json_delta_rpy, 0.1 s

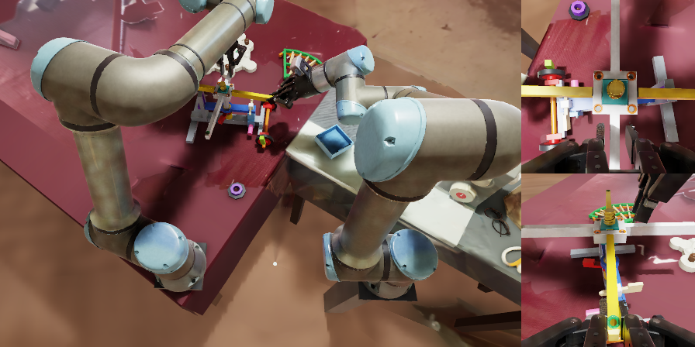R 497 36 184, 16 74 -65, 98 -21 0, 13. L 582 187 215, -25 1 -97, 19 98 -3, 25. Camera -198 44 975, 47 3 -88, 3 -100 -1

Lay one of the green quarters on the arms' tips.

{"right": {"grip": 0.00}, "left": {"position": {"x": 0.8, "y": -0.4, "z": 4.5}}}
